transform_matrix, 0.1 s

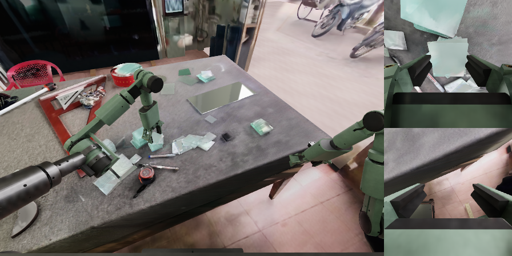R 496 -458 83, 26 0 -97, -2 -100 0, 75. L 678 189 56, 0 1 -100, 88 -47 0, 60. Base. Camera 106 0 679, 71 0 -70, 0 -100 0
right matrix: 0.965 -0.016 0.260 0.496 -0.015 -1.000 -0.002 -0.458 0.260 -0.002 -0.966 0.083; gripper: 0.075
left matrix: 0.473 0.881 0.004 0.678 0.881 -0.473 0.006 0.189 0.007 0.000 -1.000 0.056; gripper: 0.060
base: 0.000 0.000 0.000

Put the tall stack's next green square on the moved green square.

right matrix: 0.965 -0.015 0.261 0.496 -0.015 -1.000 -0.002 -0.458 0.261 -0.002 -0.965 0.083
left matrix: 0.473 0.881 0.003 0.678 0.881 -0.473 0.008 0.190 0.008 -0.001 -1.000 0.055; gripper: 0.056
base: 0.000 0.000 -0.001
